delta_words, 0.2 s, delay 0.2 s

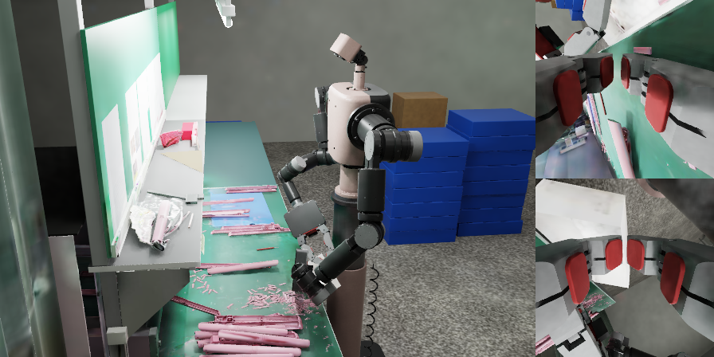R 235 1012 1782, 40 65 -65, 87 -48 6, 9. L 129 1009 1748, 8 48 88, -15 87 -46, 22. Camera 1027, 0 34 94, 100 0 0

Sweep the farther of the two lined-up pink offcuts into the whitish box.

R right 0 tipaway 0 close 1 L right 21 down 1 near 2 cw 2 open 1
